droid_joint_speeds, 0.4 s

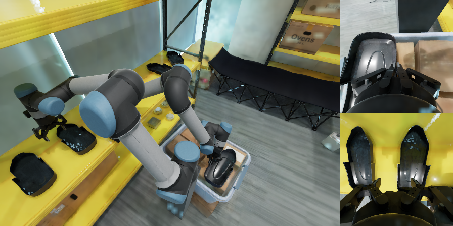R joints -81 -60 80 -111 -86 7, -259 403 153, -7 0 -100, 100 4 -7, 85. L joints -251 -30 88 -139 -118 120, 229 -346 -180, -48 -1 -88, 12 99 -8, 4. Camera -351 -385 848, 58 38 -72, 54 -84 0

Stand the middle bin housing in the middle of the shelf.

[0.00, 0.00, 0.00, 0.00, 0.00, 0.00, 0.00, 0.00, 0.02, 0.00, -0.01, 0.00, 0.00, 1.00]
